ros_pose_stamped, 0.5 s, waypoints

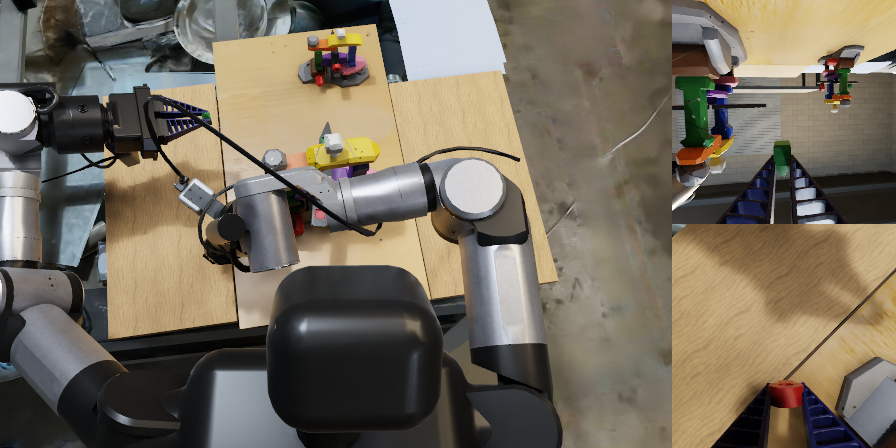R 331 169 54, 27 39 -88, 81 -59 -1, 27. L 497 198 162, 22 -91 -35, 97 23 -1, 14. Camera -9 -1 1063, 33 -2 -94, -2 -100 1
right_pose: {position: {x: 0.3312, y: 0.1691, z: 0.0535}, orientation: {x: -0.864, y: -0.440, z: -0.217, w: 0.114}}
right_gripper: {position: 0.0266}
left_pose: {position: {x: 0.4968, y: 0.1979, z: 0.1616}, orientation: {x: 0.507, y: 0.647, z: -0.355, w: 0.445}}
left_gripper: {position: 0.0137}

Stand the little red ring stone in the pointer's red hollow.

right_pose: {position: {x: 0.2997, y: 0.0839, z: 0.1213}, orientation: {x: -0.962, y: -0.140, z: -0.233, w: 0.024}}
right_gripper: {position: 0.0165}
left_pose: {position: {x: 0.4812, y: 0.0602, z: 0.1582}, orientation: {x: 0.576, y: 0.564, z: -0.425, w: 0.413}}
left_gripper: {position: 0.0000}
